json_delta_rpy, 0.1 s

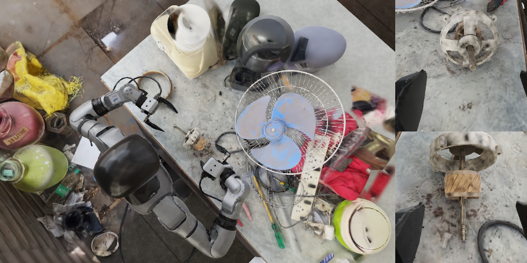R 204 -88 83, 5 83 -56, 95 14 29, 80. L 174 106 90, 24 -92 -32, -97 -25 1, 80. Camera 150 -93 938, 9 11 -99, 75 -66 -1

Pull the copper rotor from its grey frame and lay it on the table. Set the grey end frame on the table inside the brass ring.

{"right": {"position": {"x": 0.0, "y": 0.9, "z": -1.7}}, "left": {"grip": 0.98}}
